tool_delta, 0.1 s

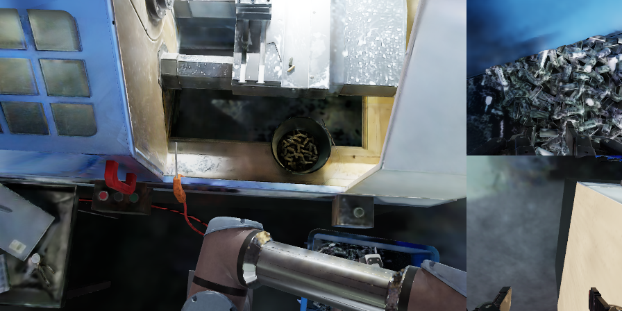R 760 616 178, 3 88 48, -100 1 5, 87. L 340 1311 -117, 0 100 0, -90 0 44, 40. Camera 1351, -5 97 22, 100 5 0

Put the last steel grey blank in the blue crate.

R500500500500500500501 L490505485500500498500
